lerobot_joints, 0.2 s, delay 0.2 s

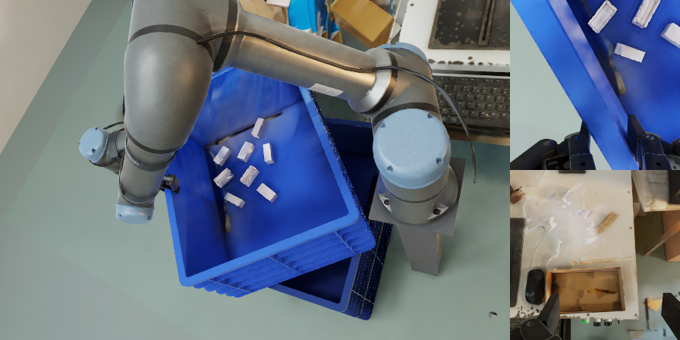R joints -72 -54 -113 -76 82 15, 377 -303 417, 46 1 -89, 2 -100 0, 87. L joints 20 -132 -95 -43 90 102, -100 904 -61, 0 0 -100, 13 -99 0, 35. Camera -282 156 864, 26 46 -85, 30 -87 -38
{"right_j1.pos": -71.6, "right_j2.pos": -54.2, "right_j3.pos": -112.5, "right_j4.pos": -76.4, "right_j5.pos": 82.1, "right_j6.pos": 14.7, "right_grip.pos": 100, "left_j1.pos": 19.9, "left_j2.pos": -131.8, "left_j3.pos": -95.4, "left_j4.pos": -43.1, "left_j5.pos": 89.9, "left_j6.pos": 102.0, "left_grip.pos": 40}

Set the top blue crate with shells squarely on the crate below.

{"right_j1.pos": -71.6, "right_j2.pos": -54.2, "right_j3.pos": -112.5, "right_j4.pos": -76.4, "right_j5.pos": 82.1, "right_j6.pos": 14.7, "right_grip.pos": 100, "left_j1.pos": 17.6, "left_j2.pos": -131.7, "left_j3.pos": -95.5, "left_j4.pos": -42.7, "left_j5.pos": 89.8, "left_j6.pos": 108.8, "left_grip.pos": 0}
